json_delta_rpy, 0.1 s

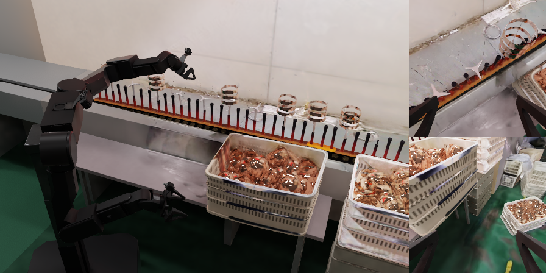R 557 -239 280, 93 -3 -36, -3 -100 0, 99. L 661 469 537, 62 32 -72, 46 -89 0, 99. Base. Camera 477 -1401 1425, 12 82 -56, 99 -14 0

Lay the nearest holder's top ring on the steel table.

{"base": {"forward": 4.6, "left": -2.3, "turn_left": 0.0}}
